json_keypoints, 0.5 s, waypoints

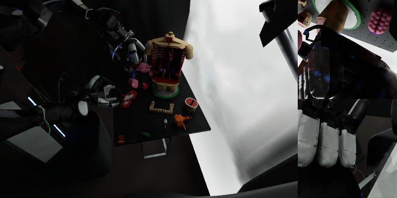R 295 -89 107, 22 -1 -98, 2 -100 1, 31, tips 51 107 75, 54 51 79, 28 80 14, 41 79 -2, 54 79 -14. L 443 44 184, 43 -90 -2, 58 30 -76, 39, tips 38 -107 75, 38 -41 77, 23 -73 15, 37 -72 0, 52 -72 -12. Camera 352 -564 630, 14 64 -76, 97 -23 -2
{"right": {"points": [268.8, -88.1, 223.8, 294.8, -63.5, 106.4, 295.7, -114.5, 107.0], "thumb": [50.9, 106.8, 74.6], "index": [53.7, 51.1, 78.9], "middle": [27.7, 80.0, 14.3], "ring": [40.7, 78.9, -1.8], "little": [54.1, 78.8, -14.1]}, "left": {"points": [391.6, 152.1, 186.8, 460.2, 52.4, 161.9, 425.9, 35.0, 206.3], "thumb": [38.4, -106.6, 75.0], "index": [38.5, -41.0, 77.4], "middle": [23.3, -72.7, 15.0], "ring": [37.4, -72.3, 0.4], "little": [52.5, -72.2, -12.1]}}

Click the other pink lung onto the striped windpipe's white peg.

{"right": {"points": [342.0, -102.8, 255.8, 365.2, -29.5, 160.6, 350.9, -70.0, 138.2], "thumb": [50.9, 107.0, 74.6], "index": [53.7, 51.0, 79.0]}, "left": {"points": [391.4, 152.1, 186.8, 455.5, 50.2, 167.9, 430.6, 37.4, 200.0], "thumb": [38.6, -106.6, 74.9]}}
